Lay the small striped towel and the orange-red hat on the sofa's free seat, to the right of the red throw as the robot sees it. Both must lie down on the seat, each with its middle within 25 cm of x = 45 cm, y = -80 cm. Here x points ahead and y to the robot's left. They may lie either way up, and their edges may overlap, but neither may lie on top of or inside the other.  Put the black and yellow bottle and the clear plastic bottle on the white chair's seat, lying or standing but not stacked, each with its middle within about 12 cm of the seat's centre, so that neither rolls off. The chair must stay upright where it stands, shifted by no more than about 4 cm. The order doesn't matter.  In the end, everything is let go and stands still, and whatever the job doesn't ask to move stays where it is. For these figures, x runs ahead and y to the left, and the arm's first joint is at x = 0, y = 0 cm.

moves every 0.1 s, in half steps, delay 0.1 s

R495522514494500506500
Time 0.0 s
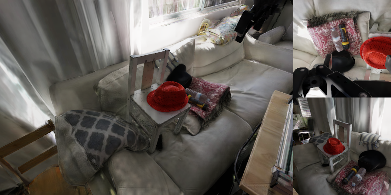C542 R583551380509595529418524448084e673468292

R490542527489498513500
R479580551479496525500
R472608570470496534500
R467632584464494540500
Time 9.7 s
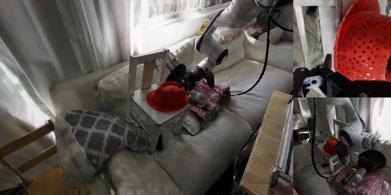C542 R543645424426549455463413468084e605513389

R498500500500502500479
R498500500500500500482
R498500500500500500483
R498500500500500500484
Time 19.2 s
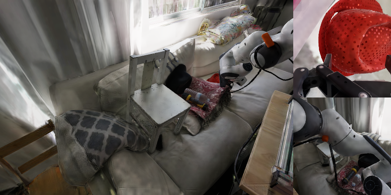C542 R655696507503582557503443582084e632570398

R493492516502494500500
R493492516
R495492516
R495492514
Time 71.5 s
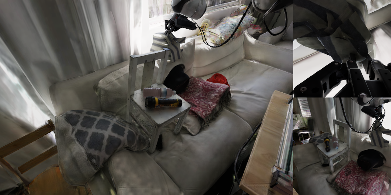C542 R529589519458581541410470468015e603515388

R511488479e511462491
R507488482
R503480484
R501474488
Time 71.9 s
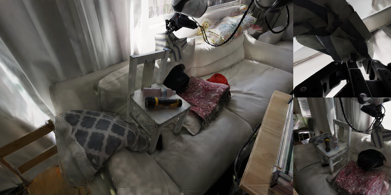C542 R530590518460583540409471469015e603513387

R501474488
R501474488
R501474488
R501474488
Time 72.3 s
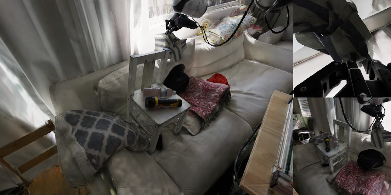C542 R530590518460583540409471469014e603512387

R501474488
R503476490
R505484490
R507496492
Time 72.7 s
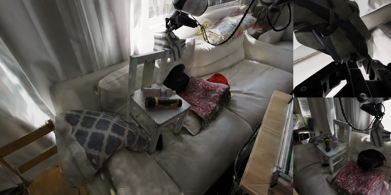C542 R529586517458582540410469469014e604510387

R508504494
R506510498
R506510500
R506508500
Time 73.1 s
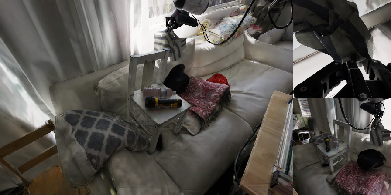C542 R530586516458582540410469470014e605508386

R506508502
R504508502
R504508500
R504508502
R504506502
R506506502
R536512500500510502490
R564516498498520504490
R590520495496528506490
R576516491496524506490
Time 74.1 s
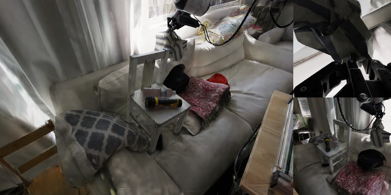C542 R534587517460582542409469474014e605507386

R581514487494526506490
R585512485494528508490
R597514484494534508490
R581512487494528506490
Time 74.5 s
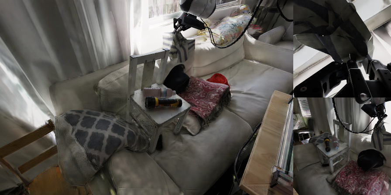C542 R547589517464581546407466487014e608501385

R587512487494528506490
R591512488494530508490
R602514490494534508490
R584512491496528506490
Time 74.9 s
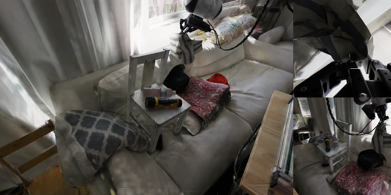C542 R558591516468582548407463501014e610496383

R586512493496530506490
R590512493496532506490
R600514492494536508490
R582512493496528506490
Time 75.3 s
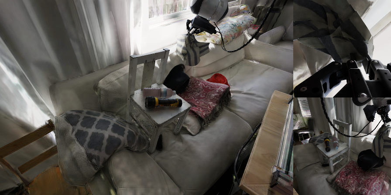C542 R570593515473582550409461514014e612493382

R586514495496530506490
R590514495496532506490
R600518496496536508490
R580514497498528506490
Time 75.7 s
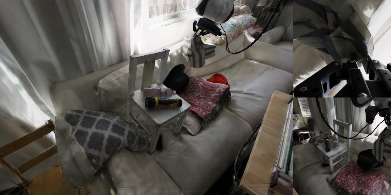C542 R580595514477583551412460526014e613492382

R582518497496530506490
R586520499496532506490
R596524500496536508490e512498505
R578516501498528506490e512498505
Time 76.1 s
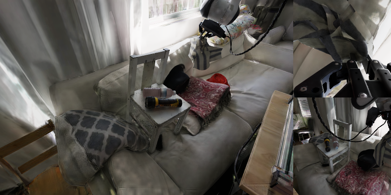C542 R593598513483584552419458540014e615491382

R580520501498530506490
R582524501498532506490
R592530502498536508490
R574524503498528506490
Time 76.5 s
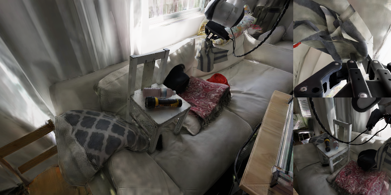C542 R604602513487584552426457552014e617491383

R579528507498530506490
R585534509498534506490
R595544510498538506490
R577538511500530502490
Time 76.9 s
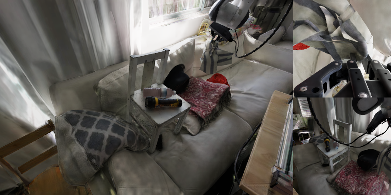C542 R614605512492586551435456563014e618492384

R579544515500530502490
R581546517500532502490
R589552519500536504490
R573542520500530502490
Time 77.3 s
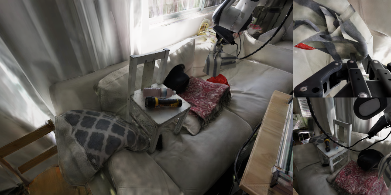C542 R624611511497587549445457572014e619494386

R576546523502530504490
R578548527502532504490e500552532
R586554529500536504490
R572544532502528502490
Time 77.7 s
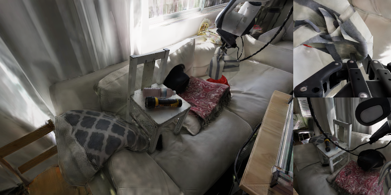C542 R634617510502588547457458580014e619498389

R574548532502528502490
R574552532500530504490
R582558531500534506490
R568550530500528504490
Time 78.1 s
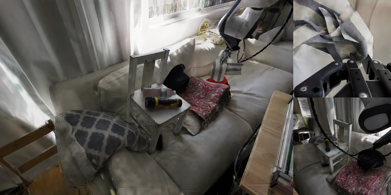C542 R643623511507589546468458585014e620502391

R568552530500528504490
R570554530498530506490
R578560529498532508490
R564548530500526506490
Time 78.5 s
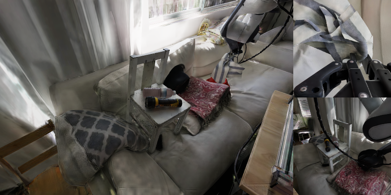C542 R654631511512590542483460590014e621509395

R568552530500526506490
R570554530498528506490
R578560529498532506490
R564550530500526504490
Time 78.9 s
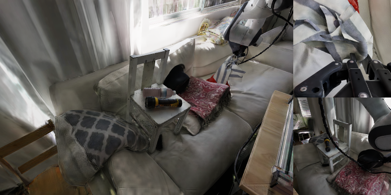C542 R663636511514591539495461592014e622514398

R566552532500526504490
R568556532500528506490
R576560531498530506490
R562550530500524504490
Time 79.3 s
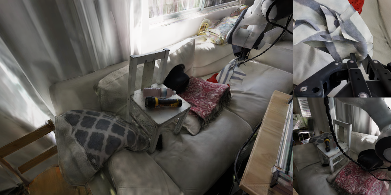C542 R674644511518592534511463592014e625523401

R564554530500524504490
R564558530498526504490
R570564530498530506490
R556552531498522504490
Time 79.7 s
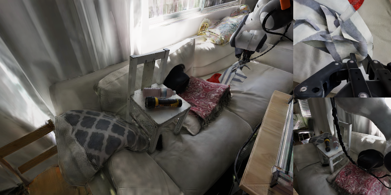C542 R684651512520593530526466590014e629531403

R552562529498520502490
R548574529498518502490
R546584527498520502490e562606504
R538598526498512500490e568614500
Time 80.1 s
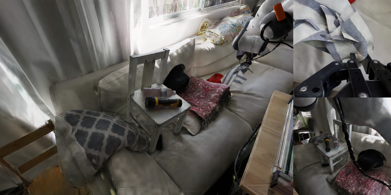C542 R691657512521594527536467587014e634539404

R526608524
R512616525
R499592524
R491594525
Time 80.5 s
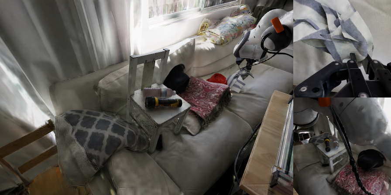C542 R697671513523594524541468586014e642553404

R487598523
R487604521e607626455
R483600491e573574474
R480590465504496504490e541530489
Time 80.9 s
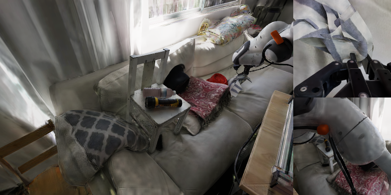C542 R697684512524595522540470587014e649563402

R479568449508498506490
R478552431506498504490
R478534439
R473542425494496500490
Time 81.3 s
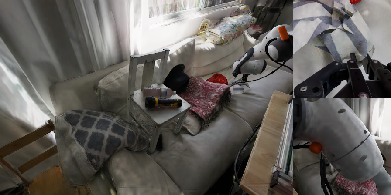C542 R695693506522594527541466585013e652564401

R480540429496496498490
R486534439
R499536448
R507536457e510506497
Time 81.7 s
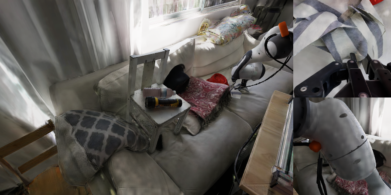C542 R692699498522594526541467585013e650563402

R514534467e518512495
R515528477
R521526483
R521526487
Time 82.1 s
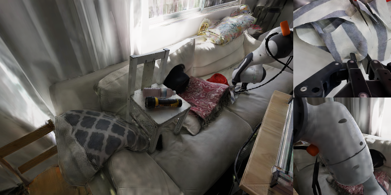C542 R693702494521594525540468586013e651563402

R519530489
R517532491
R518534493
R518534497
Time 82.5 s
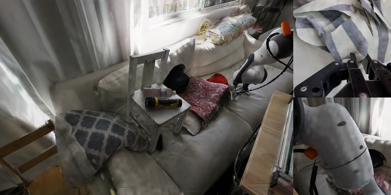C542 R695703492522595524540469586013e652564401

R516532499
R514528501
R512526503
R510522503
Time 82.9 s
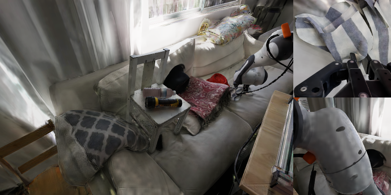C542 R696705492522595524540469586013e653565401

R508520504
R508520504
R508518504
R508518504
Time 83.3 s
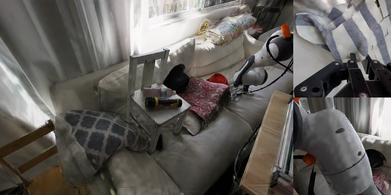C542 R696705492522595524540469586013e653566401

R508518504
R508518504
R508518504
R508518504
R508518502
R506518502
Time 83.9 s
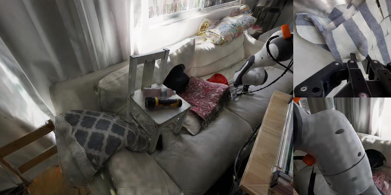C542 R696705492522595524540469586013e654566400

R506514502
R504510502
R504508502
R504508502
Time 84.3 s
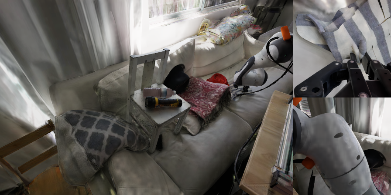C542 R696706492522594525540468586013e654568400

R504510502
R504508502
R504508500
R504508500
R504508500
R504508500
R504510500
R504510500
R504508500
R504508500
R504508500
R504508500500500500535
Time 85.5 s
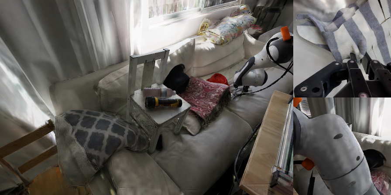C542 R696706492522594525540468586013e654568400

R502508498500500500535
R502508498500500500535
R502506500500500500525
R500502504500500500516
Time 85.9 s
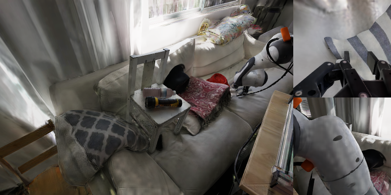C542 R697708492522594525540468586040e654569399

R500498506500500500507
R500498504
hold
hold
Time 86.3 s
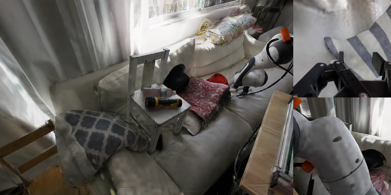C542 R697707492522594525540468586048e654568400

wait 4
R489458491
R481418477
R474378468498500500509
R463348454496498500509
R457332445492498502521
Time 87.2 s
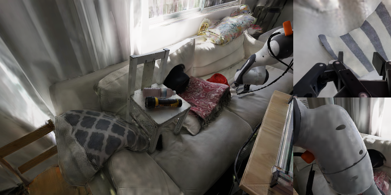C542 R697698494523593529540464584057e653558402

R458368440492498502514
R460368432490498503512
R462364430492498500516
R464352428494498500514
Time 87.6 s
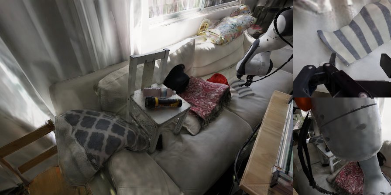C542 R693680492522594528540465585073e650538405

R468382436494498500512
R476416441494500500500
R485452447
R491476452
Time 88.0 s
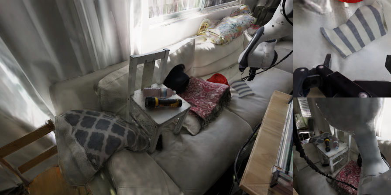C542 R690667489522594527540466585084e648525404

R493486458
R494486466
R496486472
R499486476
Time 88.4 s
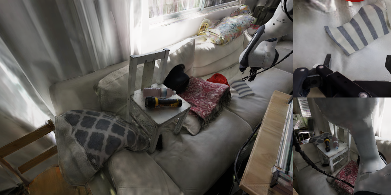C542 R690666487521594526540467586084e647522404

R499488478
R499488478
R499490478
R499490478
R499490480
R499488480
R499488480
R499488480
R499490480
R499490480
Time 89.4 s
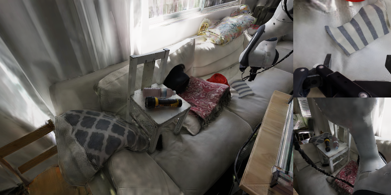C542 R690666486522594526540467586084e647522404

R499490482
R499492484
R499492486
R501492486
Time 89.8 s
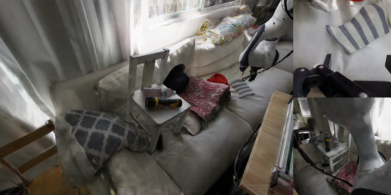C542 R689666485522594526540468586084e646521404

R499494488
R499494488
R499494488
R499494488
R499494488
R499494490
R500494492
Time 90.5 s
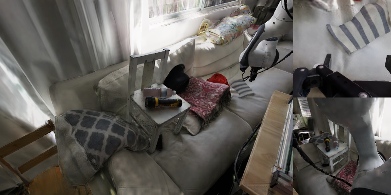C542 R690665485522594525540468586084e646521404

R500496496
hold
hold
hold
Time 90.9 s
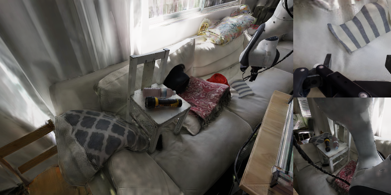C542 R689665484522594525540468586084e646520403

hold
hold
hold
hold
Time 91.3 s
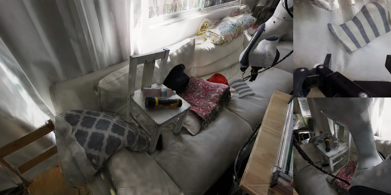C542 R689665484522594525540468586084e646520403

hold
hold
hold
hold
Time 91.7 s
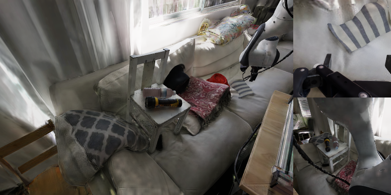C542 R689665484522594525540468586084e646520403

hold
hold
hold
